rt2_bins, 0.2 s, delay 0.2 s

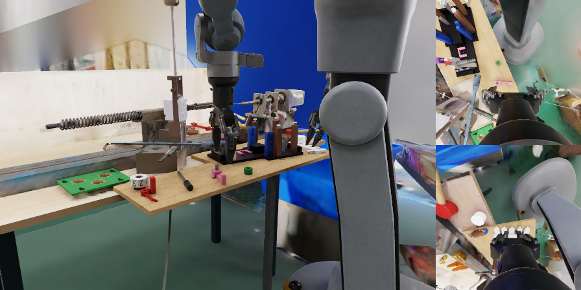R 152 -215 29, 28 40 -87, -82 58 0, 28. L 267 231 80, 0 0 -100, -69 73 1, 103. Camera -71 926 307, 44 -86 -25, -89 -45 0

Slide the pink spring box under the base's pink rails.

0 128 128 128 128 128 128 187 130 126 111 128 126 128 100
